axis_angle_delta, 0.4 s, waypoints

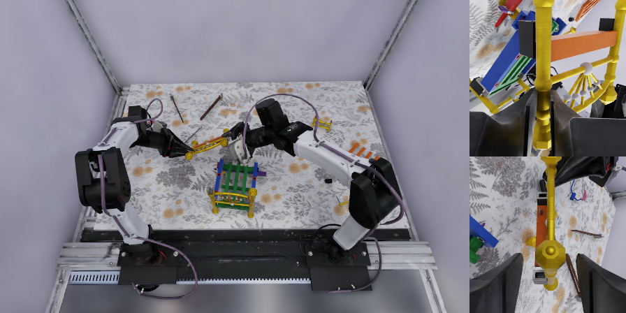R 305 48 213, -1 90 -44, 59 36 73, 48. L 322 187 142, 17 -79 -58, 56 -41 72, 12. Camera -180 10 949, 51 2 -86, 0 -100 -2

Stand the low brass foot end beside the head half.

right position: 0.2 0.7 -0.4; rotation: 0.05 -1.00 0.02 1.0; gripper: 4.9
left position: 0.0 0.0 0.0; rotation: -0.53 -0.08 -0.84 0.1; gripper: 0.0
